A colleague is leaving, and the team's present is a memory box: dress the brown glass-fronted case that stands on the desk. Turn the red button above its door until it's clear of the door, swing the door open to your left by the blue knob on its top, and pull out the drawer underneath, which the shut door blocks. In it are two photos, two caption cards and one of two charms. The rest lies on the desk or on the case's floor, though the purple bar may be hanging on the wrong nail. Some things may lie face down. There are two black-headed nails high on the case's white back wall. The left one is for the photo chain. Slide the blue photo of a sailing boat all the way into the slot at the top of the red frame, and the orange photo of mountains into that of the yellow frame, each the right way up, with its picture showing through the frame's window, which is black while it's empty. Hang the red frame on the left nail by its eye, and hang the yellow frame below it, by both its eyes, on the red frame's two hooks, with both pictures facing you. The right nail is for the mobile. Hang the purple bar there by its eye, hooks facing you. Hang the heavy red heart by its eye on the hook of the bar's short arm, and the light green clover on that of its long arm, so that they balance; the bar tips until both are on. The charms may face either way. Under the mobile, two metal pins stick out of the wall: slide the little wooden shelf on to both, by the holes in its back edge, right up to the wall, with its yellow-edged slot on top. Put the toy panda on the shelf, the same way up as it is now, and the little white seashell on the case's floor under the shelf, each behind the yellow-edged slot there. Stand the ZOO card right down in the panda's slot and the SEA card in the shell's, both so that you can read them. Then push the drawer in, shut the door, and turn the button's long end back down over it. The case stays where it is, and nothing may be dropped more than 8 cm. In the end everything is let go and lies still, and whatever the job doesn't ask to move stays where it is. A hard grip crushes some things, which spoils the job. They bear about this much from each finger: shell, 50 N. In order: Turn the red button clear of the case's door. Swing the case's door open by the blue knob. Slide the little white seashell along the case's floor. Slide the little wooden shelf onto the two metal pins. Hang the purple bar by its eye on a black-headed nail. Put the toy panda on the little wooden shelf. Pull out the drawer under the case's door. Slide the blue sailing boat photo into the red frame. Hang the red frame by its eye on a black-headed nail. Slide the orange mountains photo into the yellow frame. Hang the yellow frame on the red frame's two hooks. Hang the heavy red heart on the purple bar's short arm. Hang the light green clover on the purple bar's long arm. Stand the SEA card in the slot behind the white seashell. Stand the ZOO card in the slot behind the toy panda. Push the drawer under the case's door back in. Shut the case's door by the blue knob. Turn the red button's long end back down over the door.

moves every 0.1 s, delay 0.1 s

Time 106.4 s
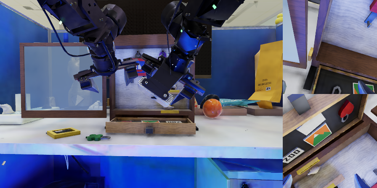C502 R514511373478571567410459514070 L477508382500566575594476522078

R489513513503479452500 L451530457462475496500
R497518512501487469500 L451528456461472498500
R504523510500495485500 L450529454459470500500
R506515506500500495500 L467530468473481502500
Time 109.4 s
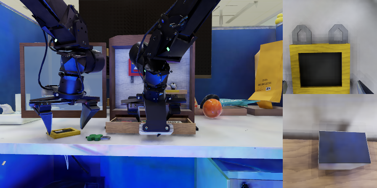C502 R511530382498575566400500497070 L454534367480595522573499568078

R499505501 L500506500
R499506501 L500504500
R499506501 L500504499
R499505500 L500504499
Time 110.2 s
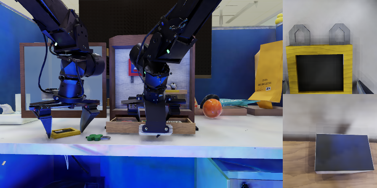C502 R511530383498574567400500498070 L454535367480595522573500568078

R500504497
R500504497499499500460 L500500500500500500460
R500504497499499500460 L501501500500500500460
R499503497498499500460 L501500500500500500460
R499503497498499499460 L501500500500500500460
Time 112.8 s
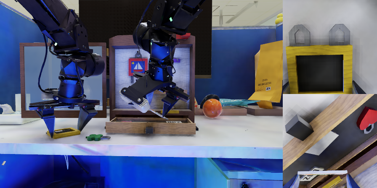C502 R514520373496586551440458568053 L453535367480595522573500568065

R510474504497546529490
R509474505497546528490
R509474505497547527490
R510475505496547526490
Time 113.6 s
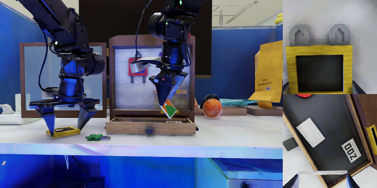C502 R520513368489593534561479576053 L453532367480596521573500568065

R509475506493547522490 L512468495504508500490
R510476506492548521490 L533480493511522500490
R510476507491548520490 L548490491516533501490
R510477507489547519490 L559495495521539504490
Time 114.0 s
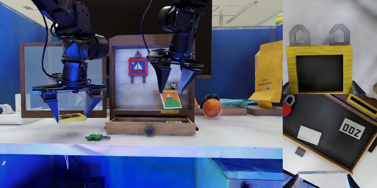C502 R522507367482595526595510530053 L464526363487593535588494548065

R510478507488547518490 L559494501524540505490
R511477507488547518490 L558492503527539509490
R511477506487547517490 L558490503529537511490
R504487505493530510490 L559487500531535513490
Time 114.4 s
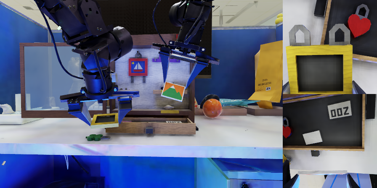C502 R525501367473594518590532469053 L486527360505578562600497496065

R498499503500513503490 L558484497532533514490
R495502504505504500490 L548485496529526513490
R495497507507502499490 L538487495525519512490
R499490511509502499490 L526487497519512509490
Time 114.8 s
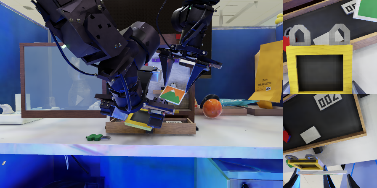C502 R524506364472595515585532457053 L506525357521556580590521462065

R501489511508502499490 L519489498515508507490
R502488511508502499490 L513490498511505504490
R502488511508501499490 L509493498508504502490
R503487511508501499490 L505493500505502500490
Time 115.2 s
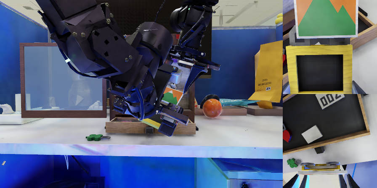C502 R523506364471595515584532457053 L511523355524547585584533458065

R503487512508501499490 L502494501
R503487512508501499490 L502495501
R503487512508502499490 L501496501
R503490509506501499490 L501496501
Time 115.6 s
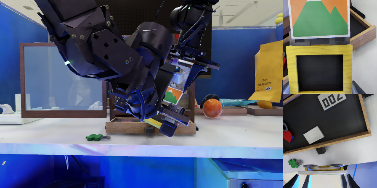C502 R523505365471594519584534458053 L511523355525546585584534458065

R502494506503501499490 L501496501
R502497503 L501497500
L501498500
hold
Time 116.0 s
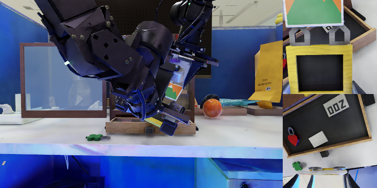C502 R523503367472594522584535458053 L511522355525544586584534458065

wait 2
R500504499
R500507499500501501490
R500507500
R497504501
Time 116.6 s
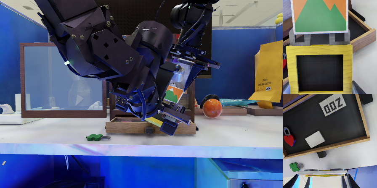C502 R524506366473594521584534457053 L512522355525544586584534458065

R495503499
R496503499
R497502500
R498500502
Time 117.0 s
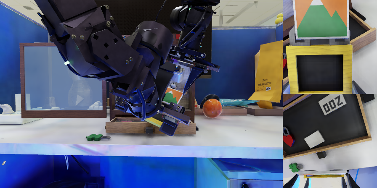C502 R523507365472594521584534457052 L511522355525545586584534458065

R498500502
R498500502
R499500502
hold
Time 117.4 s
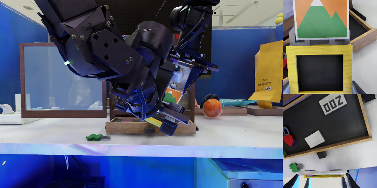C502 R523506366472594521584535457052 L511522356524544586584534458065

hold
R497501501
R496501500
R497501500
hold
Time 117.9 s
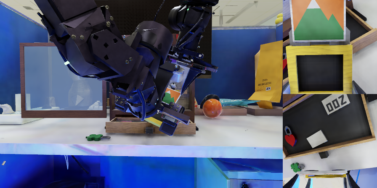C502 R522506366471593522583536458052 L511522356524544586584534459065

hold
hold
R500503498
R498505496
R498504497
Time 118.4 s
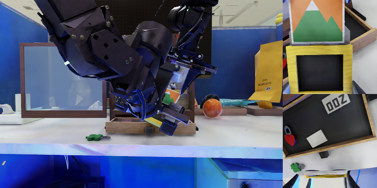C502 R521508365471593522583535457052 L511522355525545586584534458065

R498503498
R497505496
R495506495
R494507494 L501497501
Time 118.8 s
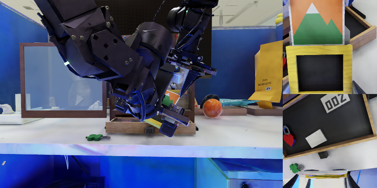C502 R521508365472593523583536457052 L511523355524545586584534458065

R493508492 L501496501
R493509491 L502496501
R500500500500500500490 L503495501
R500500500 L503494501
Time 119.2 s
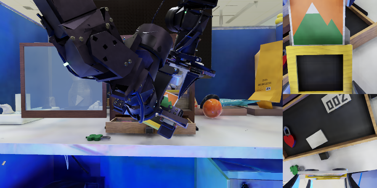C502 R520509365472593525583536457052 L510524355523546586584535459065

L503495501
R499503499 L502497500
R499503499 L502497500
R501502499 L502497500
R503500500498499500490 L502497500
R503499500497498500490 L502498500
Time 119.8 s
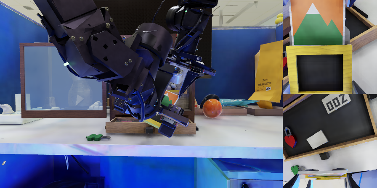C502 R521507365472593525582537457052 L511522356524544586584534459065

R503501500496498501490
R502504499497498500490 L498503499
R501504499 L498504499
R501504499 L497504499
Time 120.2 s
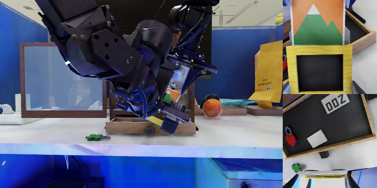C502 R522507365471593523582536456052 L512521356525543587585534459065

R501504499 L497504499
R500504499 L497504499
R500504499 L497504499
R501503499 L498503500
R501502500 L498501500
hold
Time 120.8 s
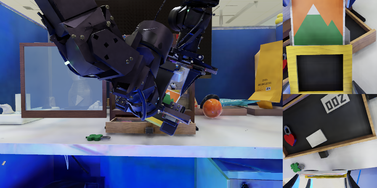C502 R522508365471593522583536457052 L512522355525544586584535458065

hold
hold
hold
R500502499
R498504497
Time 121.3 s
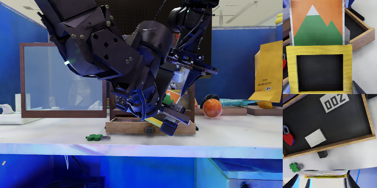C502 R522508365471593521583536457052 L512522355525545586584535457065

R498503496
R498502497 L500498502
R497502497 L500498502
R496503496 L500498501
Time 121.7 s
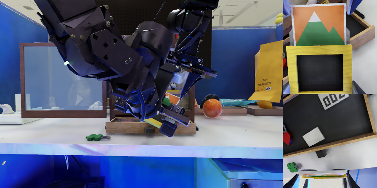C502 R520510363471593521583535458052 L511523355525545586583535457065

R496504496 L501498501
R497504496
R497504496
R497504496
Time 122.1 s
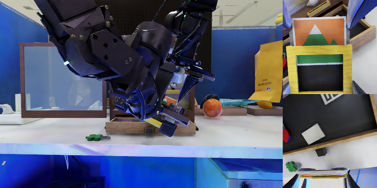C502 R519512362471593521583536458052 L511523355525545586584535458065

R497504496
R497504496
R498503497
R500502499
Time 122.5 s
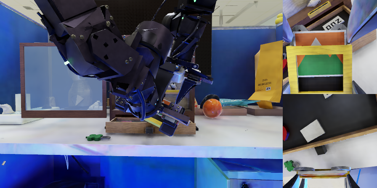C502 R517514360471593521583536458052 L511522355525545586584535458065

R501500499
hold
hold
R501500500500501500515
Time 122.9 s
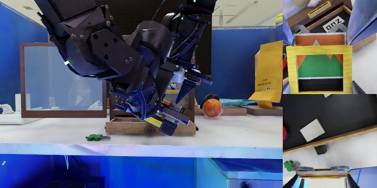C502 R517514360471593522583536458052 L511522355525545586584535458065

R501500500500501500515
R500500499500500500513
R501501498
R501501498
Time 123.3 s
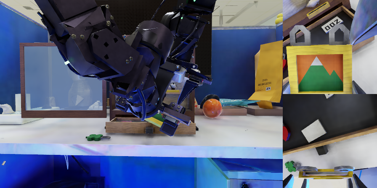C502 R517513361471593523583536458066 L512522355525545586584535457065

R501501498
R500501498
R500501498
hold
R503492496
R506484495
R507471492 L498502500
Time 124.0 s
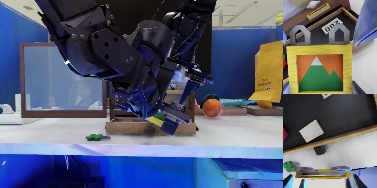C502 R519512360472594522583535457067 L513521355527543586584533457065

R508463490 L495506499498499503490
R507464495509495504500 L496509497497501504490
R506471499516490507500 L498509497497501504490
R505480504526484508500 L499506498498501502490
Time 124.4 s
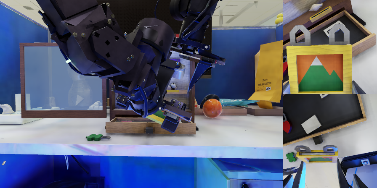C502 R523502356470592526585538463067 L512521356525543587585534459065

R505484508533481509500 L500504498
R508484509538481508500 L499502501501500500490
R510481509540482507500 L497500504502499498490
R516479506543484504500 L489492524510492488490
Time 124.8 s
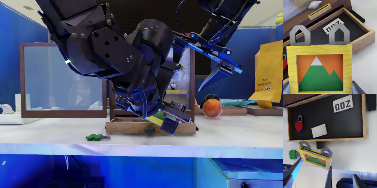C502 R531502355458574552586550499067 L511521356525543587585533459065

R520478503545485502500 L482485541518485480490
R526476499546488499500 L475480551522483476490
R530474495546490497500 L475475551524485474490
R535472489546493495500 L479476553525489475490
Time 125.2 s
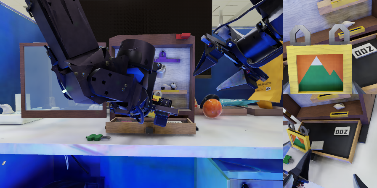C502 R543501352451543576586539532067 L504516374515515598597516482065

R538471484545495492500 L481481553525492478490
R531471483538497492500 L490488537515497488490
R524473484531498492500 L499493521507501495490
R516477487523498493500 L507495511502502498490
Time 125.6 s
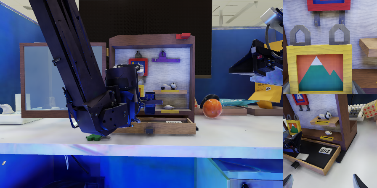C502 R558497345454513588589514544067 L497511390507492599600499493065

R512481490517498494500 L506501508
R506486493512498495500 L503504506
R503489495509498497500 L502504504
R500490497507498498500 L502504503
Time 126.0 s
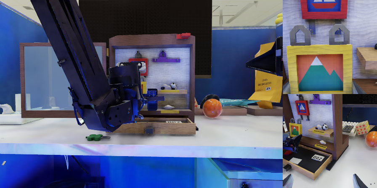C502 R563494342455504589589503545067 L499511392507492599600499492065

R498491499505498499500 L502503501
R497492500504497499500 L502504500
R497493500503497499500 L502504500
R496492499503498499500 L502504500
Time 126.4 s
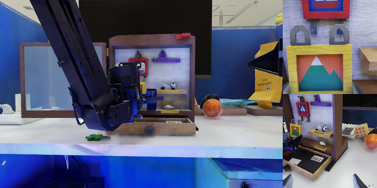C502 R563494342455503589589502545067 L499511393507492599600499493065

R497492500503498499500 L502503500
R498495501
R498497500
R499497500
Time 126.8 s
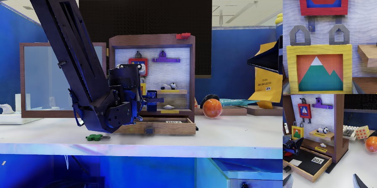C502 R562492342454501589589501546067 L499512393508492599600500492065

R499498500
hold
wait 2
L501500506501500501490
L501499511
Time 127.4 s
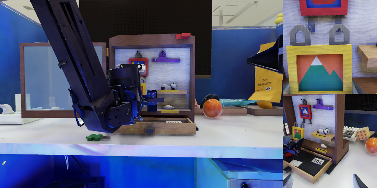C502 R562492342454501589589500546067 L499511394508491599600499492065

L500500512
L499500507
L500500506500501501490
L500500507
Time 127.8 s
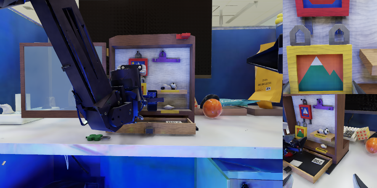C502 R562492342454501589589500546067 L500511397509491599600499491065

L500500508
L500500508
L500500508
L500500505
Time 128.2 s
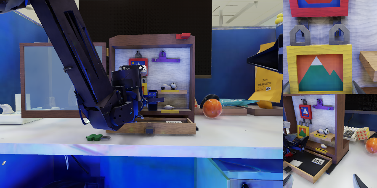C502 R562492342454501589589500546067 L500511400509491599600500491065

hold
hold
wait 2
L500499503
L500499506
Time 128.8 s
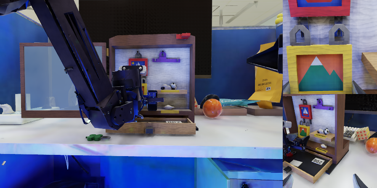C502 R562492342454501589589500546067 L500511401509491599600500491065

L500500507
L500501508
L499501506
L499504503
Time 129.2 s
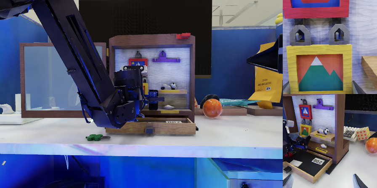C502 R562492342454501589589500546067 L501511403510491599600500490065

L499506501
L500506500
hold
hold
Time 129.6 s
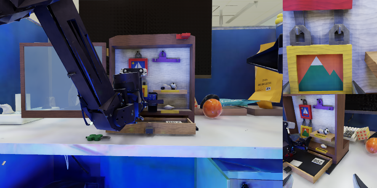C502 R562492342454501589589500546067 L500513404510491599600500490065

hold
hold
L499501500501500500519
L499501500501500500519
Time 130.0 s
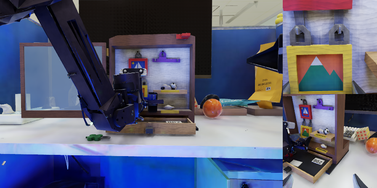C502 R562492342454501589589500546067 L500513404510491599600500490067

L499500500500500500516
hold
hold
hold
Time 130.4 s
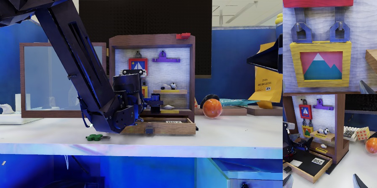C502 R562492342454501589589500546067 L500514404510491599600500490083

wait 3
L500500490
L498502480
L499502468
L498500461500500500500
L500497475489502504489
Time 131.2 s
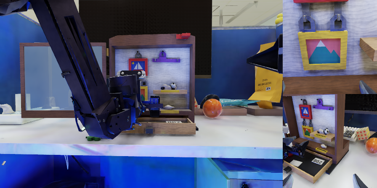C502 R562492342454501589589500546067 L499516392511493599599501489083

L502494492480505508489
L501500498473506509483
L499514495470506510488
L497521491468505510483
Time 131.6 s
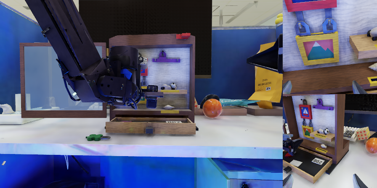C502 R562492342454501589589500546067 L500513390517522596598507481063

L495518489468505509488
L492514486468504508487
L490512484467502507492
L487509482467500507500
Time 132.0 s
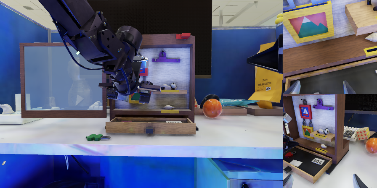C502 R562492342454501589589500546067 L498515386519558579596507472045

L486507479467499506500
L485505476467498505500
L483506473466498505500
L487519482477498504500
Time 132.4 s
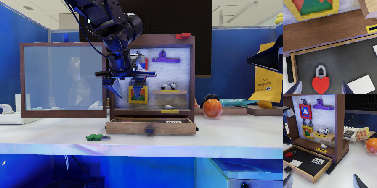C502 R562492342454501589589500546067 L494512381515584551596500472044

L493531492488499503500
L498527499495500503500
L500512500
L500503501
